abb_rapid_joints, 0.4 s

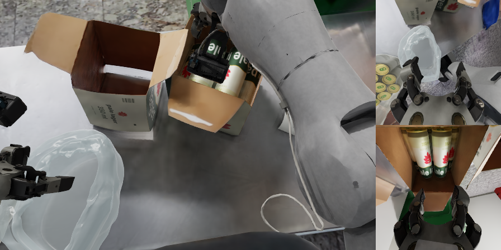R joints 38 -100 -71 -33 -95 -47 -70, 605 -106 276, 20 -4 -98, 47 88 6, 66. L joints 95 15 -123 -121 -42 9 -67, 344 212 330, 23 -49 -84, -48 -81 34, 87. Camera 180 7 912, 35 -4 -94, -12 -99 0
T_ROB_R: MoveAbsJ [38.3,-99.8,-70.6,-33.0,-95.4,-47.2,-69.9], vmax, fine, tool0;
T_ROB_R: g_MoveTo 66.4;
T_ROB_L: MoveAbsJ [95.4,14.5,-123.3,-121.2,-41.8,9.1,-66.7], vmax, fine, tool0;
T_ROB_L: g_MoveTo 86.8;

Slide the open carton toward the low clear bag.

T_ROB_R: MoveAbsJ [33.6,-104.4,-77.9,-24.5,-95.8,-47.0,-76.3], vmax, fine, tool0;
T_ROB_R: g_MoveTo 65.8;
T_ROB_L: MoveAbsJ [95.3,14.6,-123.1,-121.2,-41.9,9.0,-66.6], vmax, fine, tool0;
T_ROB_L: g_MoveTo 85.6;
